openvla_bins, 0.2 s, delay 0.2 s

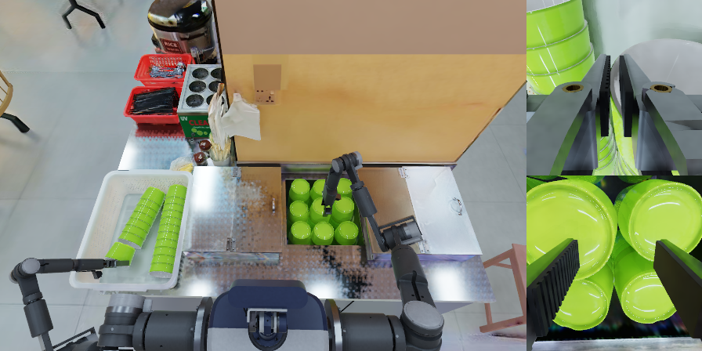R 284 158 1440, 1 59 81, -1 81 -59, 53. L -578 365 1289, 58 19 80, -82 17 55, 6. Camera 1390, -1 -54 -84

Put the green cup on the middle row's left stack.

119 116 107 127 113 135 255 136 99 100 135 133 139 0
